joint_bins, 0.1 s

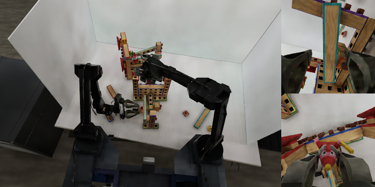R joints 44 19 -1 -9 65 61, 351 17 185, 18 -2 -98, -24 -97 -2, 33. L joints -1 43 58 -95 91 83, 204 72 115, 6 -100 -1, -30 -1 -95, 57. Camera -197 31 996, 50 3 -87, 7 -100 1

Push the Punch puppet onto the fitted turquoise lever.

128 128 128 128 128 128 0 126 129 128 126 129 128 216
